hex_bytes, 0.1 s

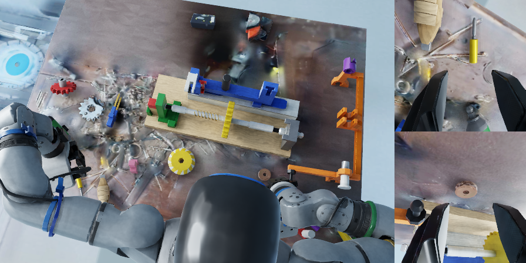R 161 809 146, -8 89 45, -98 0 -19, 42. L -276 802 173, 11 97 -23, -95 3 -32, 41. Camera 859, 0 95 31, 100 0 0

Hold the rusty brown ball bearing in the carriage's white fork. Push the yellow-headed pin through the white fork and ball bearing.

7F17F783B7F28217FB7D68008008008008008007BA
